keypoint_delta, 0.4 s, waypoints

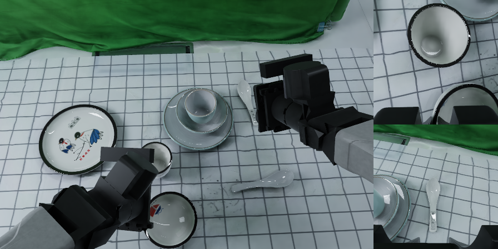R 188 597 325, -16 71 68, 97 -1 25, 45. L -87 630 105, 20 91 35, 98 -18 -11, 8. Camera 676, 0 89 45, 100 0 0

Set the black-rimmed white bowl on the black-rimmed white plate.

R500500500496501498505500500 L488459498492501501507498499
